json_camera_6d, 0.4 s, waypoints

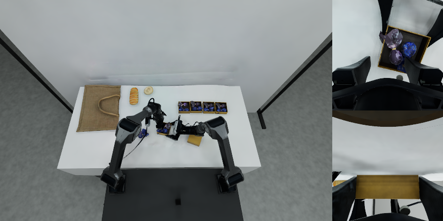R 22 136 1207, -84 4 55, -26 85 -46, 85. L -32 88 1200, 17 47 86, 3 87 -48, 66. Camera 1141, 0 -48 -88
{"right": {"position": [0.022, 0.136, 1.207], "rotation": [0.482, 0.529, 0.698, -0.261, 0.847, -0.462], "gripper": 0.085}, "left": {"position": [-0.032, 0.088, 1.200], "rotation": [0.985, -0.105, -0.134, 0.027, 0.875, -0.484], "gripper": 0.066}}

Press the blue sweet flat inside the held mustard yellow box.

{"right": {"position": [0.022, 0.136, 1.207], "rotation": [0.482, 0.530, 0.698, -0.261, 0.847, -0.463], "gripper": 0.083}, "left": {"position": [-0.036, 0.091, 1.214], "rotation": [0.985, -0.111, -0.130, 0.034, 0.874, -0.484], "gripper": 0.067}}
